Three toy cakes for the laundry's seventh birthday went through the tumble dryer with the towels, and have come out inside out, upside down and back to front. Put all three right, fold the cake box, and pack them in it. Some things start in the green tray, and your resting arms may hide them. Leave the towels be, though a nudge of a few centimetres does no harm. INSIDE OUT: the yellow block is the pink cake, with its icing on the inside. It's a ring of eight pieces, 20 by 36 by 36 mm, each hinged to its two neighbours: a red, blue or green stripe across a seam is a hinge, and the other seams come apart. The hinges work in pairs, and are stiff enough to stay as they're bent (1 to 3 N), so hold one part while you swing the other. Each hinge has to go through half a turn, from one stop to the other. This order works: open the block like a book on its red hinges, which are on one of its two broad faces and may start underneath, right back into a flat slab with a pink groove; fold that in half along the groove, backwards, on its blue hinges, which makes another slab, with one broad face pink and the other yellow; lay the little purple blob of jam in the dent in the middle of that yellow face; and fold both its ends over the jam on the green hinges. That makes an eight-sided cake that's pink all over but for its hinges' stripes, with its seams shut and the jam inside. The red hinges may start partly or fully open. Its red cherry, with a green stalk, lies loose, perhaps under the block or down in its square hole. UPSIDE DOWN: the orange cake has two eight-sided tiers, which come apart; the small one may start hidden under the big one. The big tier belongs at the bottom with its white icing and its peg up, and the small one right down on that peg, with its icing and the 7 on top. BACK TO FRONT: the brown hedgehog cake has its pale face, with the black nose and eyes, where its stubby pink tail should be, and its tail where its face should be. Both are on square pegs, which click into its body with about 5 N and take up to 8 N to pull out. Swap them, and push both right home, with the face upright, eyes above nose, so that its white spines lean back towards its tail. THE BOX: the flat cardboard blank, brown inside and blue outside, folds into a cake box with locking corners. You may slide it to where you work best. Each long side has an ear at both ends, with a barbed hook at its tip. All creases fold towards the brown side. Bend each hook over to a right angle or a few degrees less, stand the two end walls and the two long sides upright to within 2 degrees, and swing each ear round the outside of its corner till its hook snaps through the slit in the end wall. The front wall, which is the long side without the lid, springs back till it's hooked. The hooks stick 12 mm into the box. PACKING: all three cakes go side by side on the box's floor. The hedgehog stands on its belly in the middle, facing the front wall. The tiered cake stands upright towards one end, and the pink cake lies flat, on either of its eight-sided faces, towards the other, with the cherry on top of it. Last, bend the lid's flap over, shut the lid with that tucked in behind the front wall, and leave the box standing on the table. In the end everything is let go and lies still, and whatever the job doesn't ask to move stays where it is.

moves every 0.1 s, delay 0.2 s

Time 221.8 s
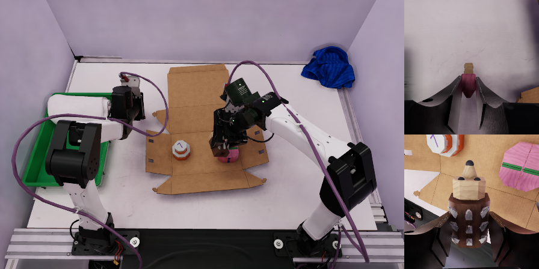C559 R513700363452585523587543524046 L443726419509549587600498491017

R487481503511487511490 L490510509505495503490
R488481503510488511490 L490509508504495503490
R488481503509491510490 L490504507504495503490
R488481503509490510490 L490505507504495503490
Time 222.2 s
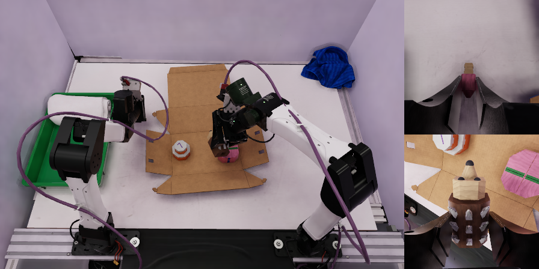C559 R513700363449583522584543533046 L443730420509547588600498491017

R488481503510489511490 L491506507504495503490
R487481502511487511490 L491509506503495503490
R488481502511486511490 L491511505502495503490
R488480502510488511490 L490507505502494503490
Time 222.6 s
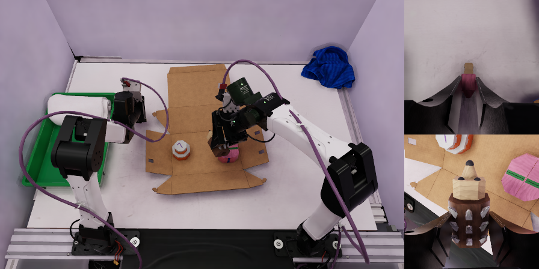C559 R513700363447582521582543539046 L443731420509546588600499491017

R488480502509491511490 L491503505503494503490
R488481503508493510490 L491502505503495503490
R488481502507494510490 L491502504502495502490
R488480502507495509490 L492502504502495502490
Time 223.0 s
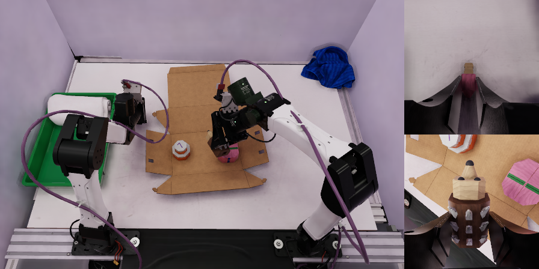C559 R513700363444581520578543545046 L443733420508546589600499491017

R488481502507495509490 L492502504502495502490
R488481503507495509490 L492502504502495502490
R488481503507495509490 L491502504502495502490
R488481503507495509490 L492502504502495502490
R488480503506496509490 L492502504502495502490
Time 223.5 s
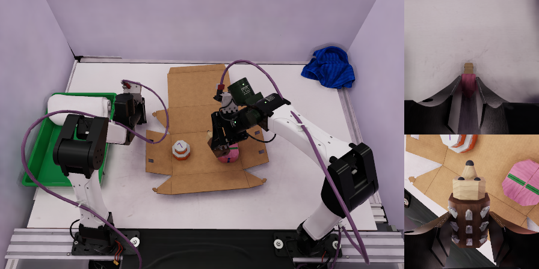C559 R513700363444580520578543546046 L443733420508546589600499491017

R488481503506496509490 L492502504502495502490
R488481503506496509490 L491502504502495502490
R488481502506496509490 L492502504502495502490
R488480503506496509490 L492502504501496502490
R488480503506496509490 L493502503501496502490
R488481502506496509490 L493502503501496502490
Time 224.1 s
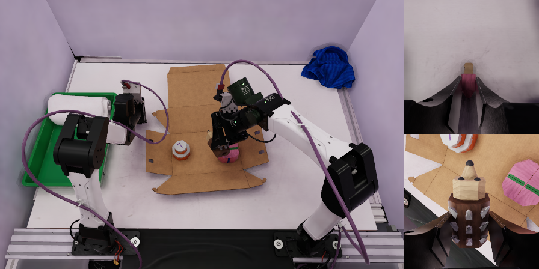C559 R513700363444580520578543546046 L442733421507545589600499492017

R488480503506496509490 L493502503501496502490
R488480503506496510490 L494502503501496502490
R488480503506496509490 L494502503501496502490
R488480503506496509490 L494502503501497502490
R488481503506496509490 L494502502501497502490
R488481503506496509490 L494502502501497502490
R488480503506496509490 L495502502501497502490
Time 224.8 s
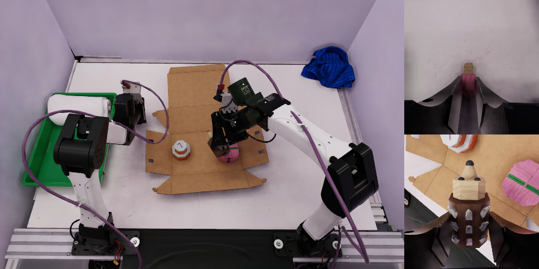C559 R513700363444580520578543546046 L442733421507544589600500493017

R488480503506496509490 L494502502500497502490
R488480503506496509490 L495502502500497502490
R488481503506496509490 L494502502500497502490
R500500500500500500490 L500500500500500500490
R500500500
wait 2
R498498501
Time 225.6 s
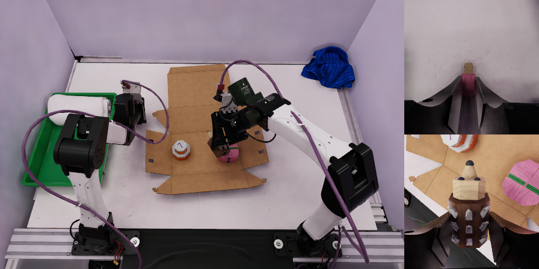C559 R513700363444581519578543546046 L442733421507544589600500493017

R497498502
R497498502
R497497502
R497498502
R497497502
R497497502
R497497502
R497498502
R497498502
R497497502
R497498502
R497498502
R497497502
R497498502
R497498502
R495496502505493504490 L500500500500500500533
R494494502508486506490 L500500500500500500533
R492492501512480508490 L500500500500500500530
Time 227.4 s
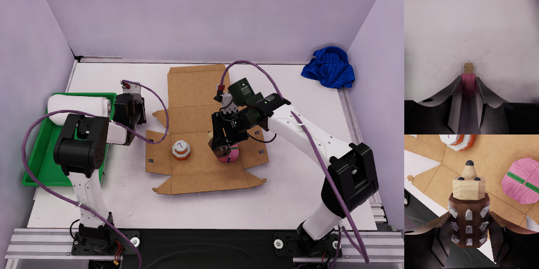C559 R513700362445581519578543546046 L442733421507544589600500493018

R491490501514476510490
R490490501514475511490 L500486500
R490489500514474511490 L500471500
R491490499512478510490 L500466500
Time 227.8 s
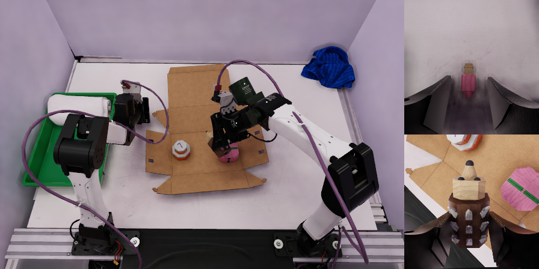C559 R513699363440578517569541559046 L442733421507544589600500493049

R490490499512478510490 L500452501
R490489499512478511490 L501440506503500500500
R490490499511481510490 L501444508504500500500
R490489500512480511490 L505443502502500497500
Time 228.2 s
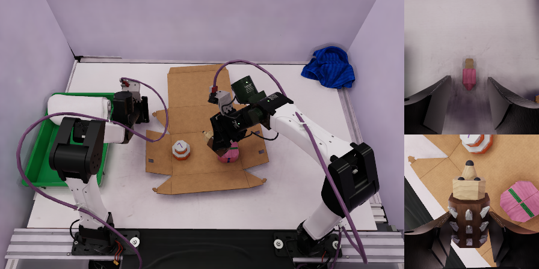C559 R512698363433573512555538575046 L442728419506548588600500493049

R489489500512478511490 L509446492500501494500
R490490500511481510490 L509456490498501494500
R489490500510480510490 L517459483497501490500
R489489500510480510490 L525464477495502486500
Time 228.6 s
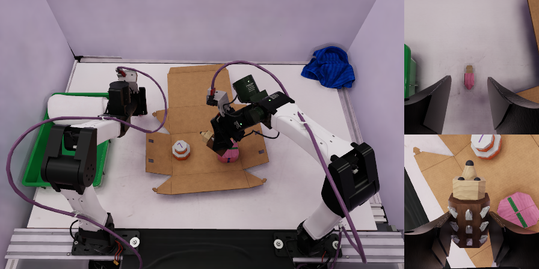C559 R511697362428569507540533585046 L442716418506548588600499493049

R489489500510481510490 L528471473494503484500
R491489499510480509490 L532470468493503482500
R492489498510480509490 L534471465493503480500
R492489497509480509490 L534475464492503480500
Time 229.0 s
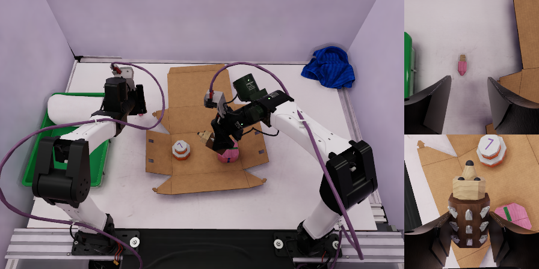C559 R510696363424565502525527593046 L444709412510551585599490495049

R493491496508479508490 L535477461491504480500
R494492495508479508490 L534481458489504479500
R494492495508479508490 L533484458488504480500
R495493494508479508490 L534485456488504480500
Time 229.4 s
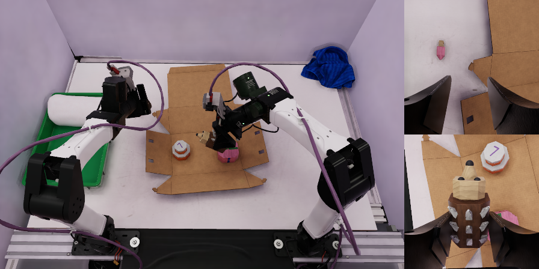C559 R509695363422563495509519598046 L452701403519554582596474494049

R496492493508479508490 L534486454487504480500
R496492493507480508490 L533487455488504480500
R496492492507480508490 L533486454488503480500
R496493492507479508490 L533485454487503480500
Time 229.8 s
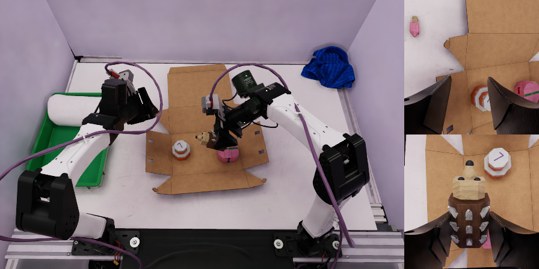C559 R509695363422562487492510599046 L460696392530557577591458495049

R495493492506480508490 L532486456487503481500
R496493492506480508490 L532485456487504480500
R496493491506480508490 L531486455487504480500
R497493491506480508490 L530487455487504480500
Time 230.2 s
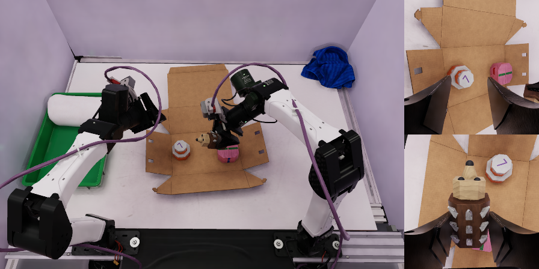C559 R509695363424562480475501597046 L467692381541558571583444498049

R496493491506480508490 L531485454487504480500
R497493490505480508490 L532483454487503480500
R497493490504481508490 L530484457487503481500
R497493490501486507490 L530484456487503481500
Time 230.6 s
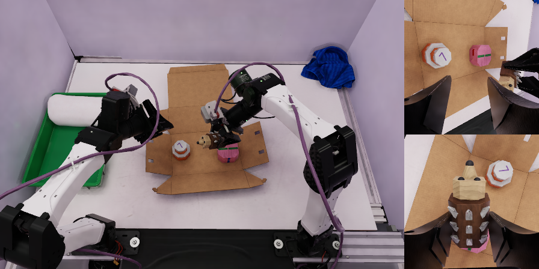C559 R509695363427562472459492591046 L475688370552556564572431502049

R497493490499491507490 L528485459487503481500
R497493490497495506490 L526487461487503482500
R496493491496497506490 L520489469489502486500
R496493492495498505490 L520494481491502489500
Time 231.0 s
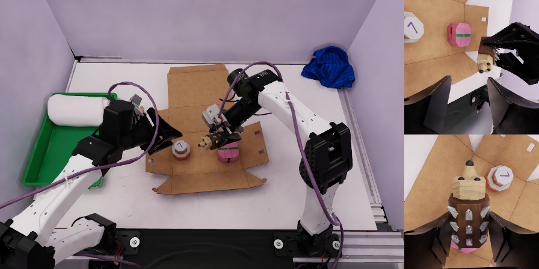C559 R510695363429563467448485584046 L483683359562552558560420507049

R496493492495499505490 L520499489493501492500
R496493492495499505490 L521503494495502493500
R496493492495499505490 L519503498496501494500
R496493492495499505490 L516501502498500495500
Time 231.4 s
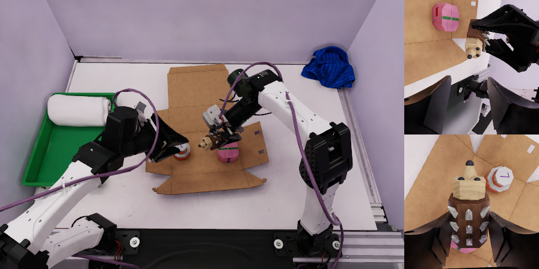C559 R510695363429563467447485583046 L489682352568551553552416513049

R496493492495499505490 L514499503499500496500
R495493492495499505490 L514498502500500496500
R495493492495499505490 L513500502499500496500
R496493493495499504490 L513501502499500496500
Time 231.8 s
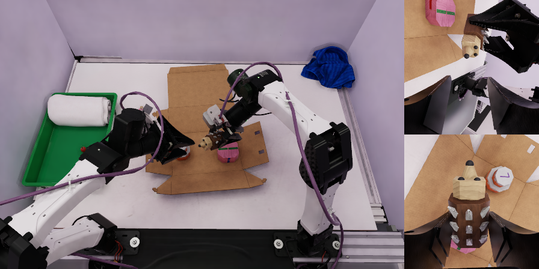C559 R510695363429562467447485583046 L492683353570550551550415515049

R497494494496499504490 L510500502
R497494494496499504490 L507499502
R497495495496499504490 L505498501
R497495495496499503490 L504498500
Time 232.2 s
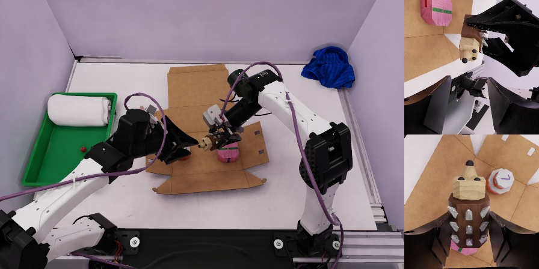C559 R509695362429561466447485583046 L494684353571549550548414516049

R497495495496500503490 L504499500
R496495496497500503490 L503500500
R496495496497500503490 L503499500
R496495496497500503490 L503500500
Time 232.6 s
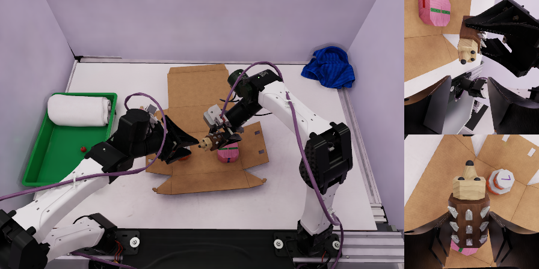C559 R509695362429561465447485583046 L495683353571549551548414516049

R496495496497500503490 L503499500
R496495496497500503490 L503500500
R496495496497500503490 L503500500
R496495496497500503490 L503500500
R497496497498500502490 L503500500
R498497498 L503499500
R499498498 L503499500
R499498498 L503500500
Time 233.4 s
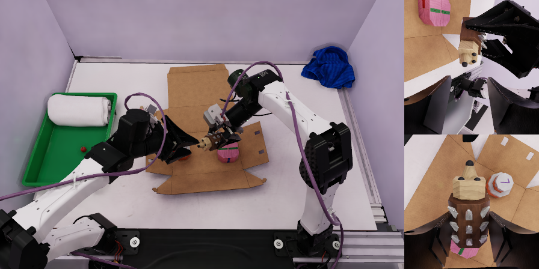C559 R509694361427559465447485583046 L495683353571548551547413516049

R499498498 L502500500
R499498498
R499498499
R499498499
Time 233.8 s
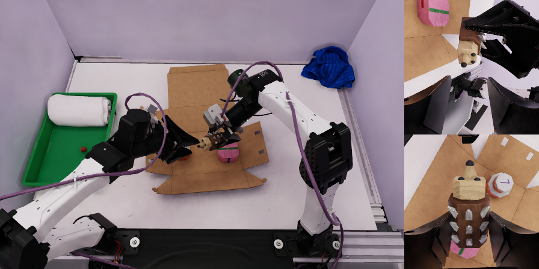C559 R509694361427559464447485583046 L495683353572548551547413516049

R500499499
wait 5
L506505503502500500515
L511511507503500500515
L510511507503500500512
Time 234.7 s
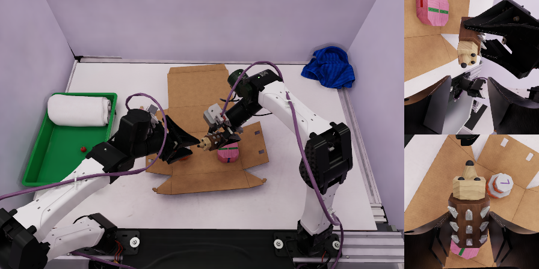C559 R509694361427559464447485584046 L496683353572548551547413515053

L510508510
L509501511503498499500
L511499511504499498500
L509499508503499498500
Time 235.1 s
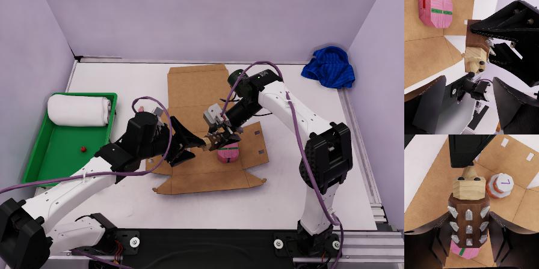C559 R509694361427559464447486584046 L499688354572549550548414515064

L507498508503499498500
L506498508
L507500507
L507502507
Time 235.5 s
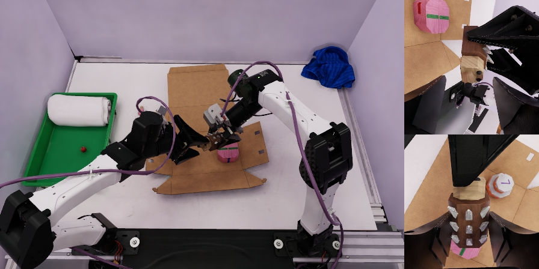C559 R509694361427559464447486584046 L501689356572547551547413513064

L507500506
L504498505
L502496504
L501494503
